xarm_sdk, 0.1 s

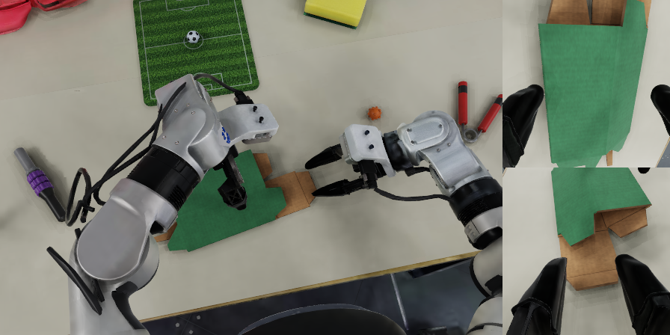R 295 -108 48, -1 88 -47, 100 0 0, 38. L 321 17 65, -17 -20 -96, -96 -18 20, 81. Camera 103 28 672, 34 -7 -94, -20 -98 0
right.set_servo_cartesian([295.1, -107.8, 48.3, -179.4, -62.2, 89.7])
right.set_gripper_position(399)
left.set_servo_cartesian([321.0, 16.7, 64.9, 168.0, -9.6, -77.5])
left.set_gripper_position(846)

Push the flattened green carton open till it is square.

right.set_servo_cartesian([296.6, -79.3, 26.5, -179.6, -61.8, 89.3])
right.set_gripper_position(393)
left.set_servo_cartesian([326.6, 16.6, 73.0, 169.5, -9.8, -77.6])
